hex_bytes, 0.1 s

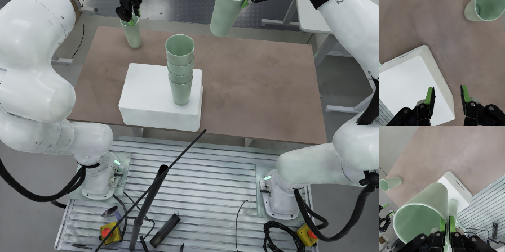R 157 431 584, -18 97 17, 63 24 -74, 4. L -200 646 765, 3 100 7, 41 -8 91, 42. Camera 974, 2 90 43, 100 -2 0

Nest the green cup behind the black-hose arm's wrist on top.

7C57F67D17F77F87F2FF082C82A8467FF7F87F27DF
